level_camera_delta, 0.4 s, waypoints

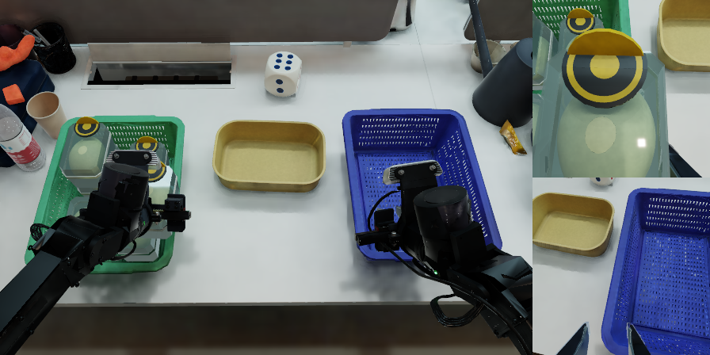R 194 637 312, -17 69 70, 98 5 19, 31. L -204 686 355, 3 76 64, 100 0 -4, 78. Camera 872, 0 86 51, 100 0 0

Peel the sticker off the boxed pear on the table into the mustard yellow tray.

R436550559496435515493 L601500493498510501485
